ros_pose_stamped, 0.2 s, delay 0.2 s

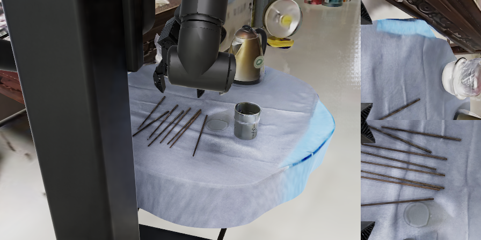R 226 -88 152, 36 2 -93, 3 -100 -1, 108. L 256 231 127, 80 -10 -60, -15 -99 -3, 108. Camera -816 -412 729, 81 26 -52, 31 -95 0
right_pose: {position: {x: 0.2256, y: -0.0881, z: 0.1519}, orientation: {x: -0.983, y: -0.015, z: -0.181, w: 0.008}}
right_gripper: {position: 0.1080}
left_pose: {position: {x: 0.2558, y: 0.2307, z: 0.1272}, orientation: {x: 0.890, y: -0.073, z: 0.449, w: 0.022}}
left_gripper: {position: 0.1080}

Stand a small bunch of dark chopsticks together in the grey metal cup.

right_pose: {position: {x: 0.2246, y: -0.0795, z: 0.1435}, orientation: {x: -0.989, y: -0.007, z: -0.144, w: 0.004}}
